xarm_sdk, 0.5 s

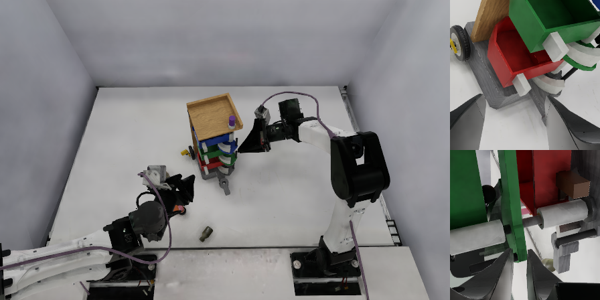R 342 -64 132, 2 94 -33, 9 -33 -94, 11. L 220 113 172, 96 -27 -9, -22 -91 36, 44. Camera -109 9 852, 53 -2 -85, -2 -100 1
right.set_servo_cartesian([342.3, -63.8, 132.1, -109.4, -5.4, 0.7])
right.set_gripper_position(98)
left.set_servo_cartesian([220.2, 113.3, 172.4, 104.5, -68.1, 60.9])
left.set_gripper_position(407)

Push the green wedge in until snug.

right.set_servo_cartesian([347.0, -58.8, 139.1, -109.5, -3.6, 2.2])
right.set_gripper_position(0)
left.set_servo_cartesian([225.0, 118.9, 170.8, 102.8, -67.9, 65.4])
left.set_gripper_position(411)
